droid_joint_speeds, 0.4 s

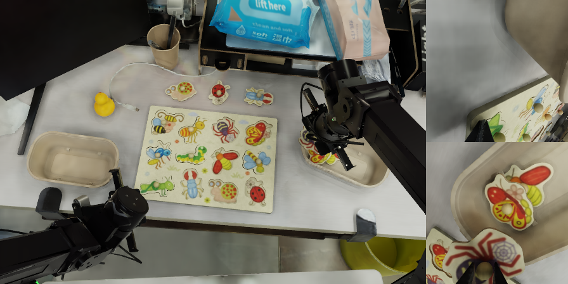R joints 14 95 72 -52 1 76, 346 -215 93, 21 5 -98, -86 -47 -21, 11. L joints -46 75 19 3 -23 -136, 235 147 19, 63 -14 -76, 78 17 61, 0. Camera -3 -2 850, 40 -1 -91, 3 -100 2

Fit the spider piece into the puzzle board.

[0.35, 0.46, 0.61, -0.33, 0.10, 0.71, 1.00, 0.00, 0.00, 0.00, 0.00, 0.00, 0.00, 1.00]
